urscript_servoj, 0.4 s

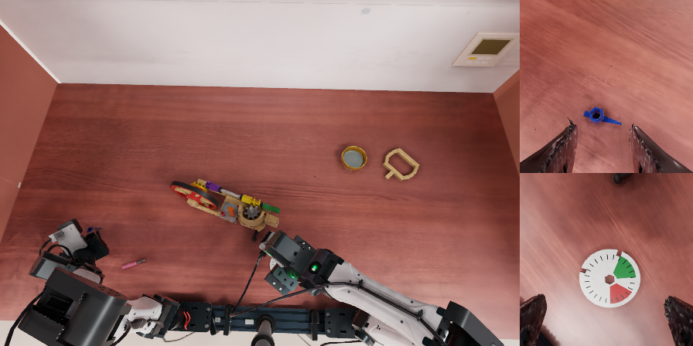R joints 56 75 38 -37 0 2, 139 -40 67, 15 24 -96, 81 -59 -2, 91. L joints 69 91 23 21 32 25, 200 516 49, 71 36 -61, 49 -87 6, 39. Camera 47 17 934, 38 2 -93, 4 -100 -1
servoj([0.9695, 1.3031, 0.6564, -0.6436, 0.0010, 0.0390]) # right
rq_move(4) # right
servoj([1.2066, 1.5876, 0.3981, 0.3646, 0.5541, 0.4395]) # left
rq_move(147) # left

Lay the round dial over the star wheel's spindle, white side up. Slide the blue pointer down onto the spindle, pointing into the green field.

servoj([0.9827, 1.3318, 0.6120, -0.5963, 0.0396, 0.1015]) # right
rq_move(0) # right
servoj([0.9919, 1.4671, 0.4306, 0.2796, 0.1214, -0.0316]) # left
rq_move(146) # left
